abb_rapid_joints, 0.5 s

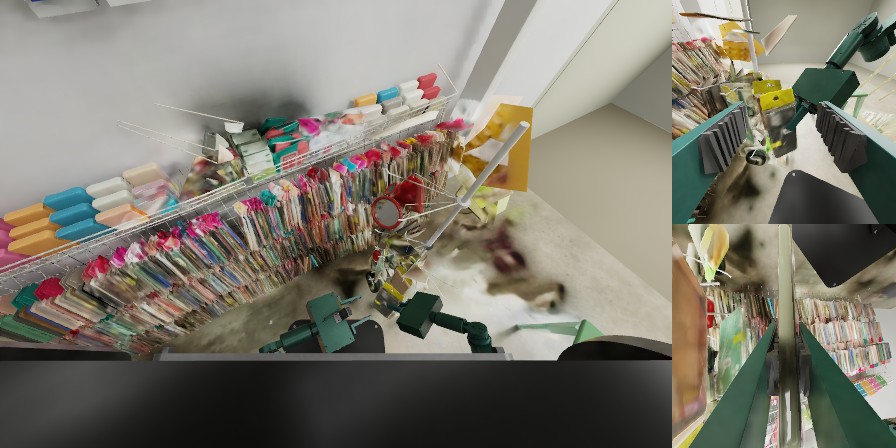R joints -122 98 108 -78 71 47 81, 244 -215 684, 37 61 -70, -72 66 20, 11. L joints 95 110 -52 -48 21 -16 0, 205 -87 828, 40 -88 -27, -91 -41 0, 59. Torso joints 38. Base. Camera 60 -1 1590, 51 0 -86, 0 -100 0
T_ROB_R: MoveAbsJ [-121.9,97.9,108.5,-77.9,71.5,46.8,80.7], vmax, fine, tool0;
T_ROB_R: g_MoveTo 11.1;
T_ROB_L: MoveAbsJ [94.9,109.9,-51.7,-48.1,21.2,-16.5,0.3], vmax, fine, tool0;
T_ROB_L: g_MoveTo 58.8;
Set_torso [37.7];
Set_base [0.0,0.0,0.0];

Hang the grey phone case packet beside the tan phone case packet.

T_ROB_R: MoveAbsJ [-121.5,94.5,110.2,-81.8,70.4,50.4,86.4], vmax, fine, tool0;
T_ROB_R: g_MoveTo 0.0;
T_ROB_L: g_MoveTo 59.7;
